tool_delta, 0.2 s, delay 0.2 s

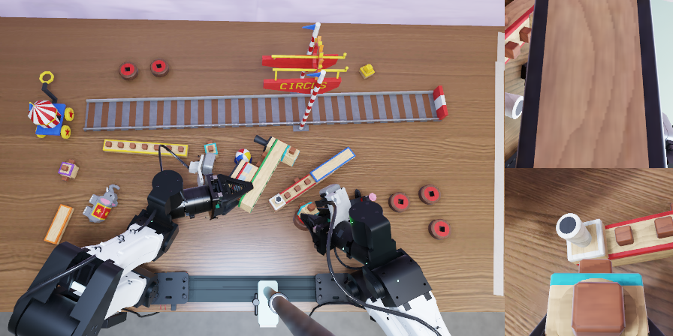R 148 787 120, -54 68 50, 83 33 45, 31. L 6 766 173, 95 19 26, 13 -96 24, 31. Camera 912, 2 96 28, 100 -2 0

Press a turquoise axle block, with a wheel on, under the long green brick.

R499450519533511467469 L500500500500500500469
